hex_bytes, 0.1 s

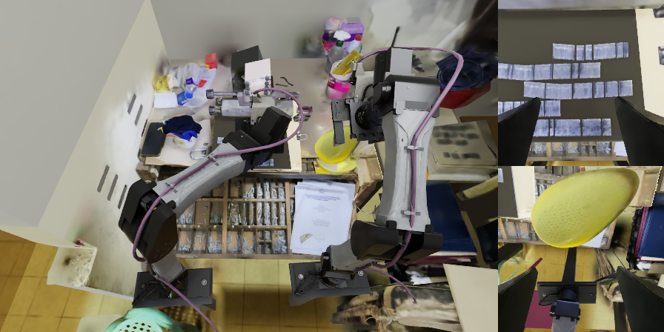R 254 550 405, -3 88 47, 100 -1 7, 87. L 21 661 486, 1 58 81, 100 1 -2, 83. Camera 745, -1 86 51, 100 1 0

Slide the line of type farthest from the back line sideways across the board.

80080080080080080000071F84C8128077E98411B4
